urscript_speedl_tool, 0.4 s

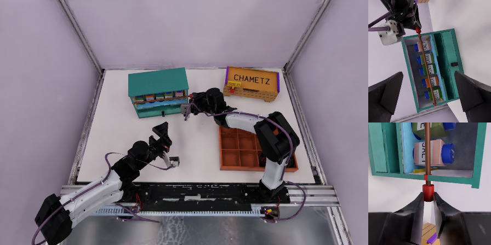R 26 809 603, -70 38 61, -7 -88 47, 18. L -100 790 398, 65 26 71, -17 97 -19, 89. Camera 954, -2 87 49, 100 2 0

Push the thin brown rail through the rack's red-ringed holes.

speedl(in_tool([0.014, 0.000, 0.014, 0.00, 0.00, 0.00]), a=5) # right
rq_move(255) # right
speedl(in_tool([0.000, 0.000, 0.000, 0.00, 0.00, 0.00]), a=5) # left
rq_move(1) # left
